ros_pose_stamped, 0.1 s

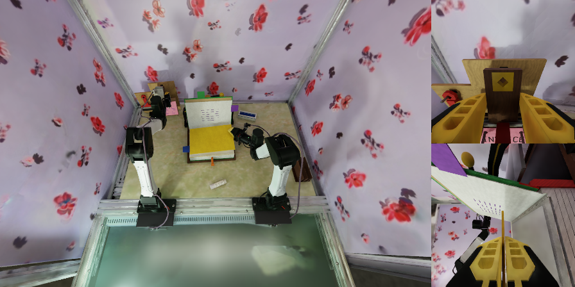R 403 -100 131, 59 80 -8, -2 -9 -100, 3. L 624 313 218, 99 12 -10, 12 -99 -1, 46. Camera -167 -2 963, 50 -1 -86, -2 -100 0
right_pose: {position: {x: 0.4027, y: -0.1000, z: 0.1311}, orientation: {x: -0.702, y: 0.215, z: -0.224, w: 0.640}}
right_gripper: {position: 0.0027}
left_pose: {position: {x: 0.6236, y: 0.3126, z: 0.2183}, orientation: {x: -0.739, y: -0.044, z: -0.671, w: 0.044}}
left_gripper: {position: 0.0459}

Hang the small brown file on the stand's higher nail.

right_pose: {position: {x: 0.4025, y: -0.1000, z: 0.1312}, orientation: {x: -0.702, y: 0.216, z: -0.224, w: 0.641}}
right_gripper: {position: 0.0000}
left_pose: {position: {x: 0.6260, y: 0.3126, z: 0.2172}, orientation: {x: -0.739, y: -0.044, z: -0.671, w: 0.044}}
left_gripper: {position: 0.0008}
